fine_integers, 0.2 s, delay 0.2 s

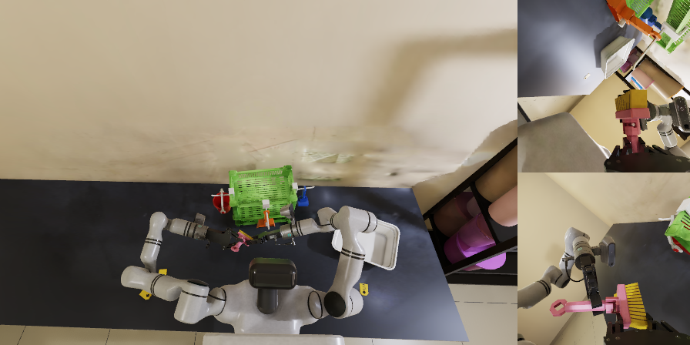R 250 65 325, -13 92 -37, 61 -22 -76, 38. L 225 112 368, -16 -97 -20, 70 -26 67, 15. Camera -126 14 1422, 54 2 -84, 3 -100 -1
24954,6469,32453,-18210,-7197,-3087,3788,22486,11200,36751,17353,5887,-7093,1547

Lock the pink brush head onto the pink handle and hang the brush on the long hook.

25198,6534,32716,-18277,-7684,-2715,0,22715,11144,36820,18924,5023,-7311,0
